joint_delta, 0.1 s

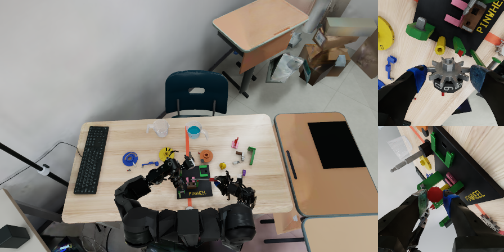R joints -7 3 28 78 75 -13 -71, 253 -137 90, 56 66 -51, -62 -8 -78, 18. L joints -43 -26 63 97 -45 -6 89, 259 55 144, 8 -7 -99, -90 -44 -5, 56. Camera -87 -10 1242, 50 0 -87, -3 -100 -2

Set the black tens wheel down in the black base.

R500500500500500500500486 L417569582432453452504487
